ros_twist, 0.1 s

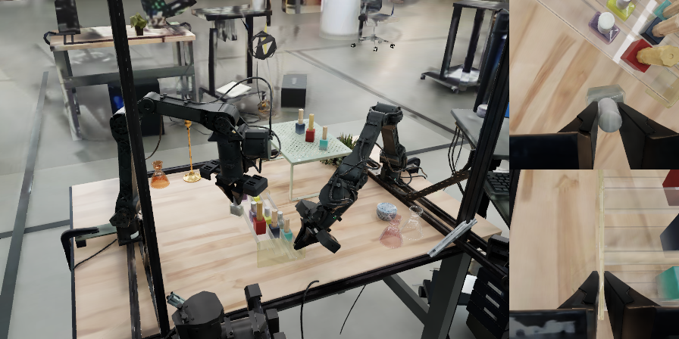R -250 38 54, 6 70 -71, 100 -9 0, 4. L -148 178 169, 7 -11 -99, -84 -54 1, 15. Camera -1062 483 789, 82 -32 -48, -37 -93 0

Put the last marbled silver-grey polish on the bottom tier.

right_twist: {linear: {x: 0.000, y: 0.000, z: 0.000}, angular: {x: 0.00, y: 0.00, z: 0.00}}
right_gripper: {position: 0.000}
left_twist: {linear: {x: 0.130, y: -0.202, z: 0.055}, angular: {x: 0.01, y: -0.01, z: -0.92}}
left_gripper: {position: 0.000}
